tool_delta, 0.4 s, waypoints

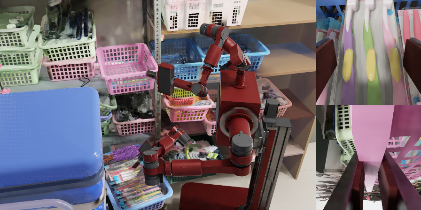R -48 888 1594, -84 1 55, 1 100 0, 11. L -108 1291 1281, -66 67 -32, -43 1 90, 56. Camera 2012, 0 56 83, 100 0 0

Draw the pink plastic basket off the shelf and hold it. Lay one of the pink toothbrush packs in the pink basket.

R485501483500500499489 L578509428466506523459
